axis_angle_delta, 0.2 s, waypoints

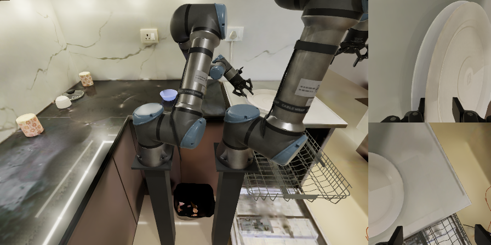R 344 -699 286, 18 -9 -98, -43 -90 0, 88. L 529 -356 34, -20 -70 -68, -18 -66 73, 37. Camera -560 -2 581, 82 6 -58, 5 -100 -3

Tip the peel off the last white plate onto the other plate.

right position: 0.0 0.0 0.0
left position: 0.4 1.4 0.3; rotation: 0.96 -0.28 0.00 12.4
